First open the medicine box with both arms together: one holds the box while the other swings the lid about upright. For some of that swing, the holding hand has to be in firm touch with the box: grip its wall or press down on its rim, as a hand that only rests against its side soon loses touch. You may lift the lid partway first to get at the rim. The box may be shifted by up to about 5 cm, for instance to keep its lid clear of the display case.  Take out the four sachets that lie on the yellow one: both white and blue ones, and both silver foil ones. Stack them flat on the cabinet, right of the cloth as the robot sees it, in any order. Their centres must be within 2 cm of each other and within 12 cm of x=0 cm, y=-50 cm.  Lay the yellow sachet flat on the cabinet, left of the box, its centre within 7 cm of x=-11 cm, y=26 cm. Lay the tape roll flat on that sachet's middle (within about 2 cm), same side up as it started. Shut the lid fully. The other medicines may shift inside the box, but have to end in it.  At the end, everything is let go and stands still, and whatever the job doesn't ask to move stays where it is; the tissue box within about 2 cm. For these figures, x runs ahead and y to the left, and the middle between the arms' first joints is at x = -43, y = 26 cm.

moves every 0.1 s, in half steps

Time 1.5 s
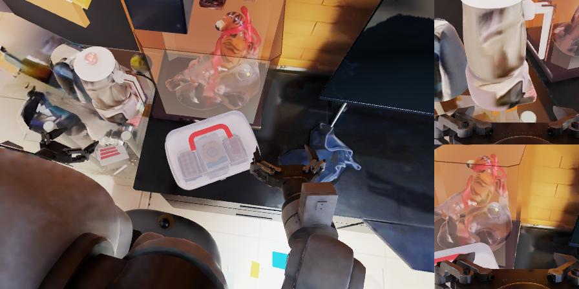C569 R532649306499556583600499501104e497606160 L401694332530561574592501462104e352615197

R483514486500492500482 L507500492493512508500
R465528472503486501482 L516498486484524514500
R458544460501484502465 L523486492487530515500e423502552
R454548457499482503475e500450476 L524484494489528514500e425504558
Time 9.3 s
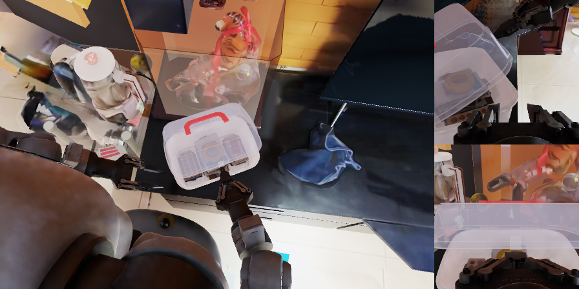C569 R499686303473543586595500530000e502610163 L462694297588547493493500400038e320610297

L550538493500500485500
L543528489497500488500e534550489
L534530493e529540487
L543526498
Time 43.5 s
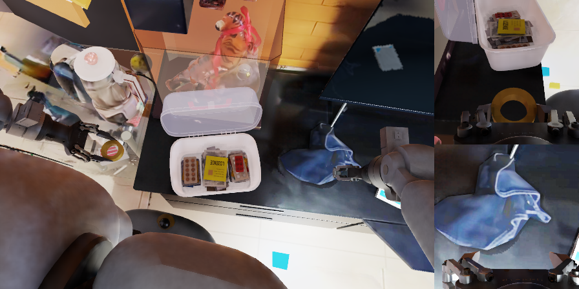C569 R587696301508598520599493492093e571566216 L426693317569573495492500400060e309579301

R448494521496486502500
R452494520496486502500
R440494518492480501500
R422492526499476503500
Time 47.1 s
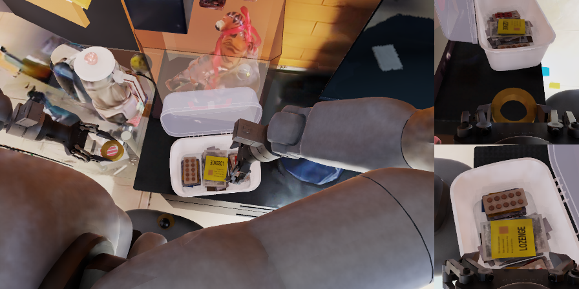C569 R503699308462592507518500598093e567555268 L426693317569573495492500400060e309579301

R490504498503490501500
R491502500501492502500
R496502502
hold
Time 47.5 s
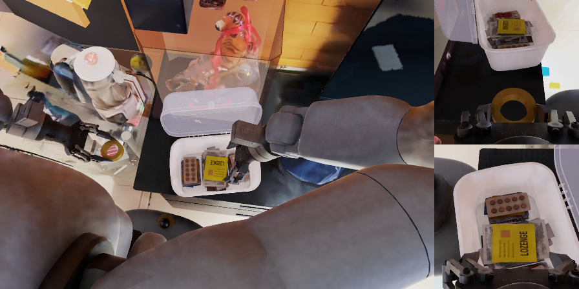C569 R502699308461592507514499599093e566555270 L426693317569573495492500400060e309579301

hold
hold
R487526501
R474550505502498499500
R472556502
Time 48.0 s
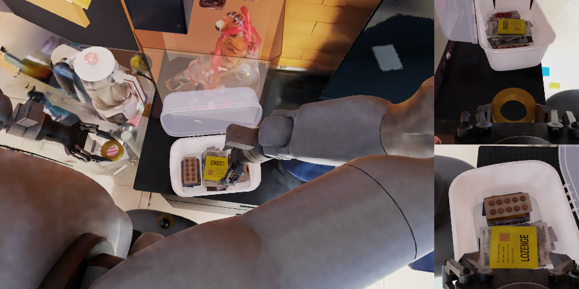C569 R499705309461592507513498599093e564559275 L426693317569573495492500400060e309579301

R477552502
R484538503
R488526503
R495518504e498520501
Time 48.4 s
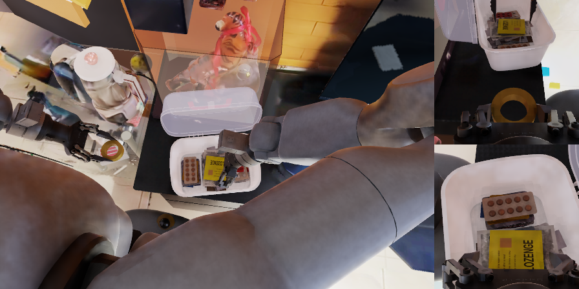C569 R495712309461592507513498599093e562565280 L426693317569573495492500400060e309579301

R495514504e501518497
R500508500500498500495
R502502499500498500495
R503500501500500500495
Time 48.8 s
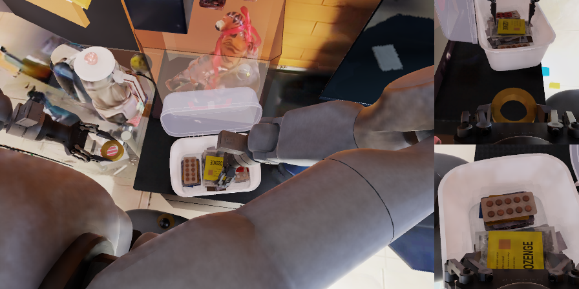C569 R495714309460592507512498599089e562567279 L426693317569573495492500400060e309579301

R503500501500500500495
R503500501500500500495
R502500499499500498495
R502500499499500498495
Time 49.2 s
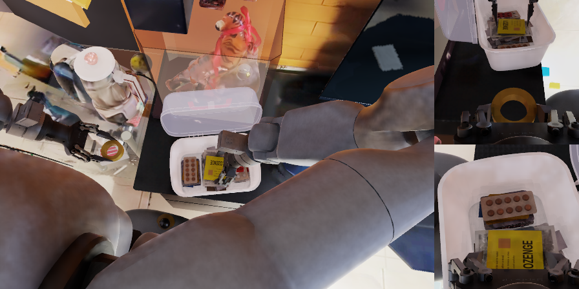C569 R495714309461592506512498599083e562567279 L426693317569573495492500400060e309579301

R500500500500500500495
R500500500500500500495
R500500500500500500495
R500498500500500500495
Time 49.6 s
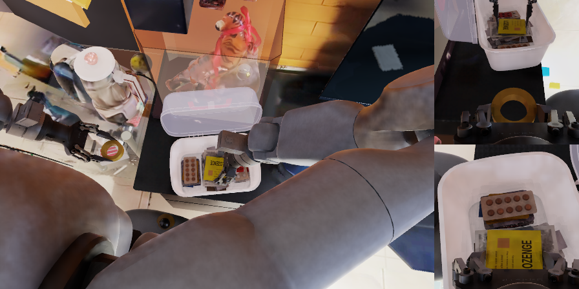C569 R495714309461592506512498599077e562567280 L426693317569573495492500400060e309579301

R500498500500500500495
R500500500500500500495
R500500500500500500495
R500500500500500500495
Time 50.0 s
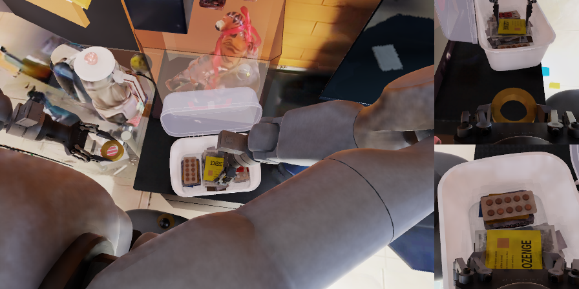C569 R495714309461592506512498599076e562567279 L426693317569573495492500400060e309579301

R500482500500500500508
R500464500
R499438503
R497422499
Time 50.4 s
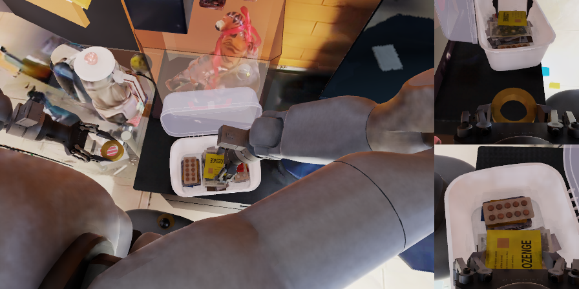C569 R495705309461592506512498599076e564562276 L426693317569573495492500400060e309579301

R496424502e525462447
R497436499e522474446
R496464500
R495486502
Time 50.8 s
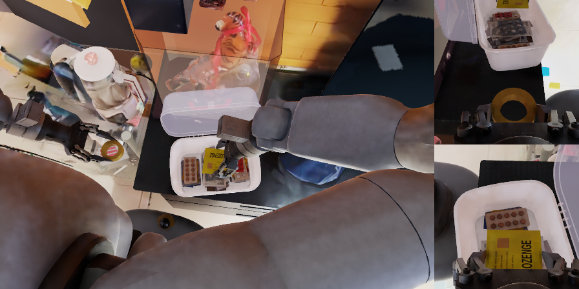C569 R495695309461592506512498599076e567557268 L426693317569573495492500400060e309578301

hold
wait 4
R472498495499504498500 L483500506
R442498489498506496500 L465500509
R443496486 L470502511
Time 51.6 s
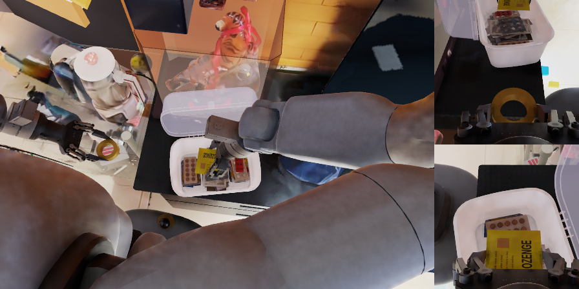C569 R489695308463593507515498599076e566558271 L422693318569573495492500400060e307577299

R445498485500504500500e495522513 L475502509
R440500488501508497500e493530519 L471500509
R418496478497506499500 L459502512
R448498486 L475502509
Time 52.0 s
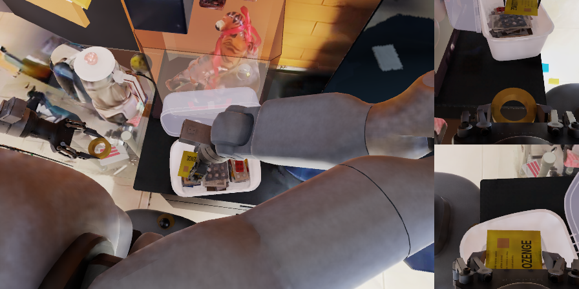C569 R477694306465593509519498598076e564562276 L416693320569573495493500400060e306575296

R448498491498502501500 L479502507
R439502497498508496500 L477500508
R420500492498506496500 L470502511
R448500491 L482500508
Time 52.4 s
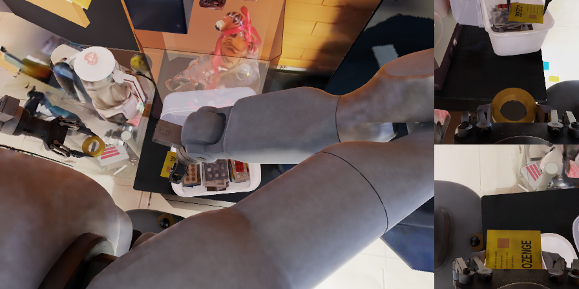C569 R466694306468594509523498597076e559568284 L412693321569573495492500400060e305574294

R450500501500502500500 L493500503
R440504514498508496500e450512564
R424502517498506496500e434514578
R460502514
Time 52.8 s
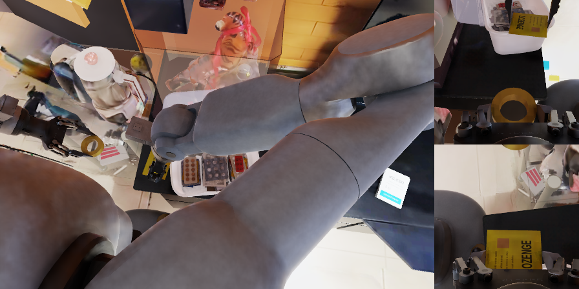C569 R454694307470595510526499596076e549571295 L411693321569573495493500400060e305573294

R463514521501504497500
R454526529498508496500e440516556
R439524534499506498500e426510564
R465544533
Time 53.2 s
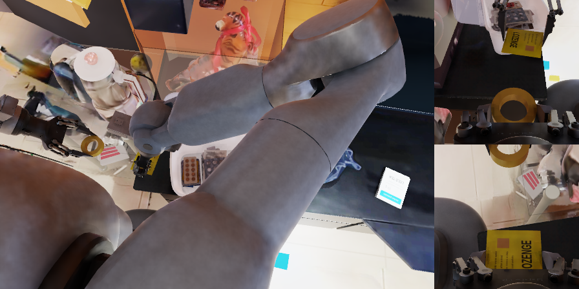C569 R445698311472596509530499595076e540573304 L411693321569573495492500400060e305573294

R477562528501504497500
R489564518e451524528
R493564514e454518525
R506570517
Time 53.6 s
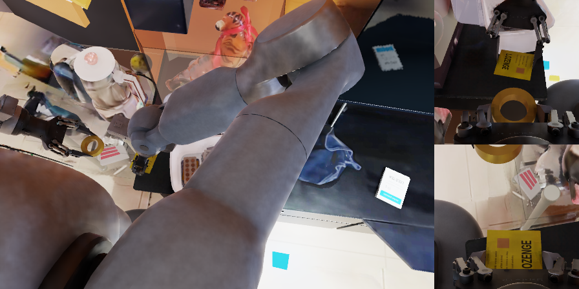C569 R441711316473596510531498595076e530580309 L411693321569573495492500400060e305573294

R507564510
R503558503
R500558504
R503548501
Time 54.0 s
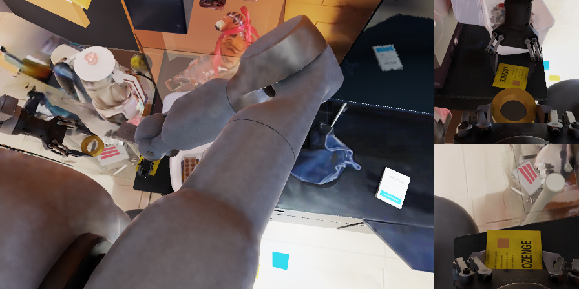C569 R442721317473596510531498595076e527586309 L411693321569573495492500400060e305573294

R503536501
R501518502500500500515
R500508500500500500515
R500502500500500500511
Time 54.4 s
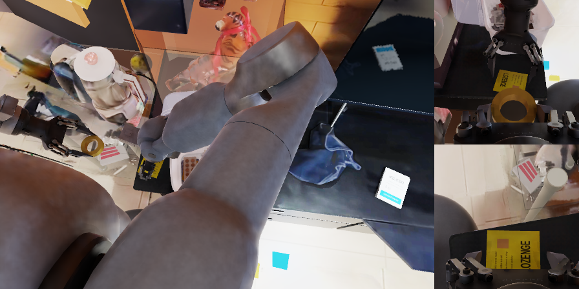C569 R442725317474596510531498595089e526589309 L411693321569573495492500400060e305573294

hold
hold
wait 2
R499484498
R498464496
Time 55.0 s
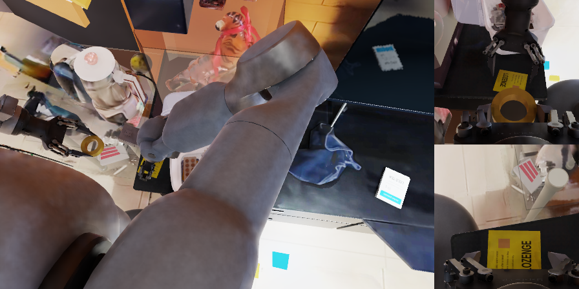C569 R442724317474596510531498595090e526588309 L411693321569573495492500400060e305573294

R498442495
R496428495
R495448494
R495454494
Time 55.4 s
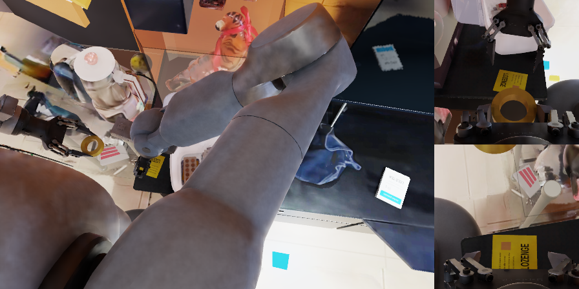C569 R441714316473596511531498595090e529581309 L411693321569573495492500400060e305573294

R499454492
R495452498e498452510
R497460497e491452513
R499476498
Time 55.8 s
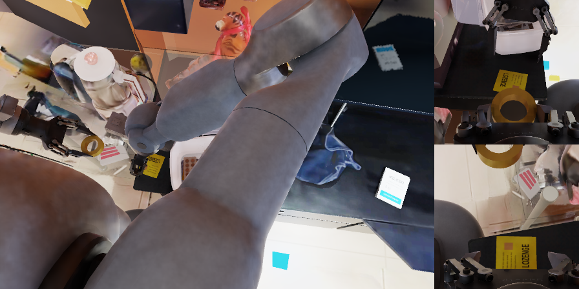C569 R441705315474596510531498595090e530573311 L411693321569573495492500400060e305573294

R500482496
R499480494
R499480498e489470509
R498482501e485468511
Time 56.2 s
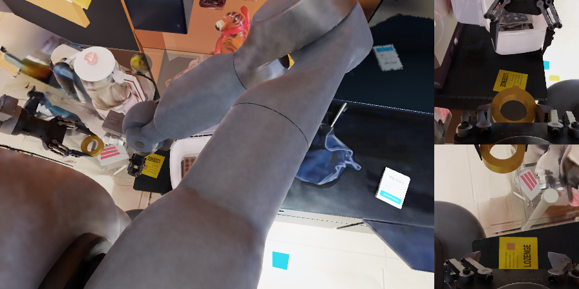C569 R441701314473596510531499595090e529570311 L411693321569573495492500400060e305573294

R500484500
R501484497
R500484496
R500490500
